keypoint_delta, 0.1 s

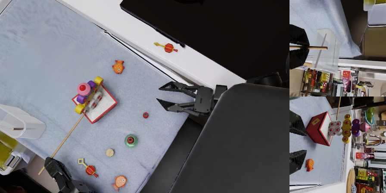R 50 801 191, -94 26 22, 23 0 97, 32. L -291 805 -13, -67 34 66, -28 -94 20, 5. Camera 926, 0 97 22, 100 0 0

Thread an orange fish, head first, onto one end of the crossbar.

R500500500499500496501500504 L506500504500504498497495500
